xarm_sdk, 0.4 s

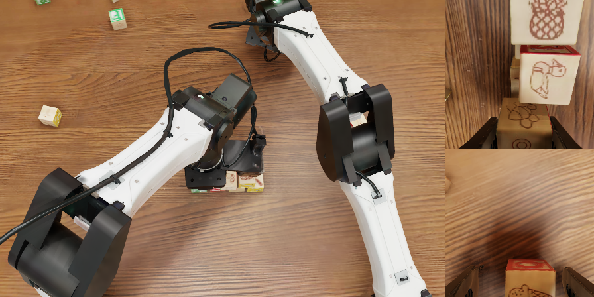R 577 -101 20, 42 -17 -89, -37 -93 1, 62. L 274 52 65, 0 1 -100, -100 -2 0, 30. Camera 28 30 890, 33 -1 -94, -3 -100 0
right.set_servo_cartesian([577.2, -101.3, 19.9, 179.5, -26.9, -21.4])
right.set_gripper_position(536)
left.set_servo_cartesian([273.7, 52.1, 64.6, 180.0, 0.3, -88.9])
left.set_gripper_position(258)

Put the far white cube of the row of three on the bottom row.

right.set_servo_cartesian([577.0, -101.2, 19.7, 179.5, -26.9, -21.4])
right.set_gripper_position(538)
left.set_servo_cartesian([269.9, 52.1, 56.5, 179.2, 0.9, -89.2])
left.set_gripper_position(160)
